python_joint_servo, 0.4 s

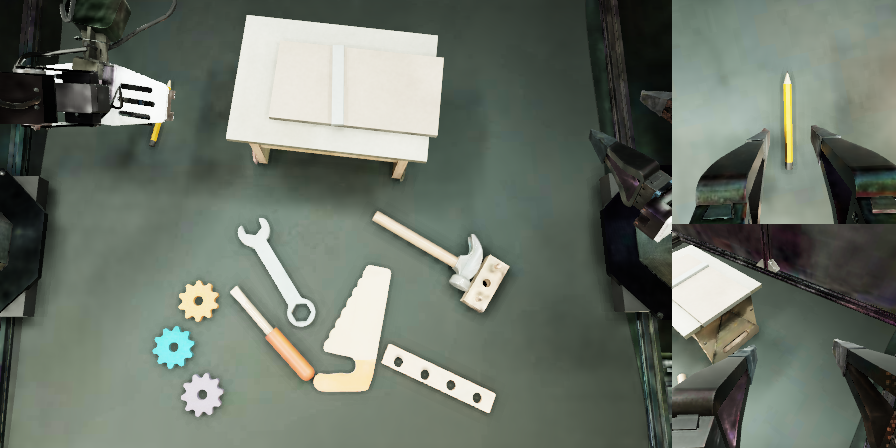R joints 56 -51 68 117 -103 -67, 89 -299 231, 76 54 -35, 58 -81 2, 60. L joints 26 -8 53 38 33 -84, 192 239 61, 43 -11 -90, -19 -98 3, 33. Camera -113 -10 711, 20 -1 -98, -1 -100 1
right.servo_j([0.977, -0.883, 1.181, 2.043, -1.793, -1.170])
right.gripper.move(0.060)
left.servo_j([0.448, -0.138, 0.925, 0.665, 0.573, -1.470])
left.gripper.move(0.033)

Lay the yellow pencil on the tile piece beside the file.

left.servo_j([0.461, -0.067, 0.924, 0.695, 0.541, -1.485])
left.gripper.move(0.034)
